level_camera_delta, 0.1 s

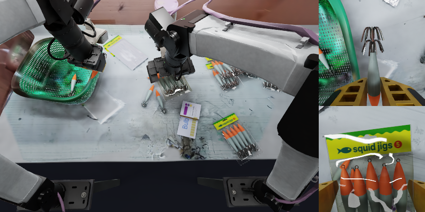R 35 450 324, -7 96 28, 96 -1 27, 91. L -204 404 316, 4 99 13, 97 -1 -24, 16. Camera 550, 0 91 41, 100 0 0

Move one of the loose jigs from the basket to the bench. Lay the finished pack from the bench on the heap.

R536494516501497502460 L534513501500493501484
